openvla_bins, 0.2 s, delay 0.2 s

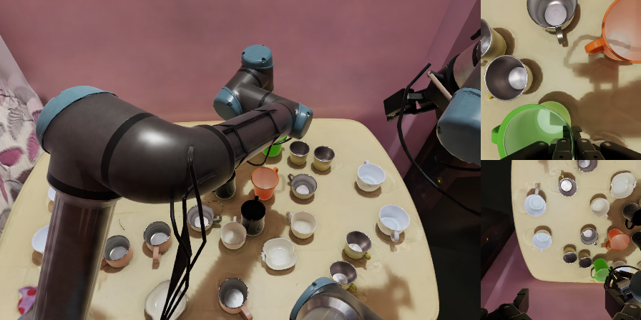R 315 -82 642, -4 19 98, -100 5 -5, 88. L 71 -64 1082, 10 59 80, -86 46 -23, 5. Camera 880, 0 -64 -77

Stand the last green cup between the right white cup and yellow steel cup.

128 128 128 128 128 128 255 128 128 128 128 128 128 0
